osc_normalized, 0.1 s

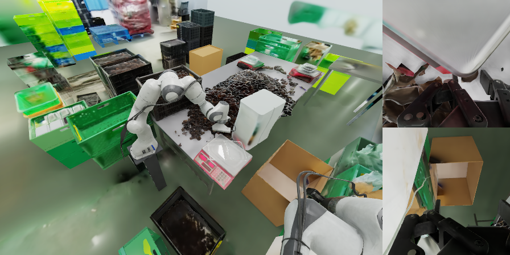R 345 -440 399, 48 2 -88, 0 100 2, 87. L 518 232 15, -11 -8 -99, -67 75 1, 40. Camera -131 -254 994, 40 54 -74, 80 -60 0

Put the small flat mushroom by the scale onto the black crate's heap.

[0.000, 0.000, 0.000, 0.000, 0.000, 0.000, -1.00, 0.000, 0.000, 0.000, 0.000, 0.000, 0.000, 0.07]
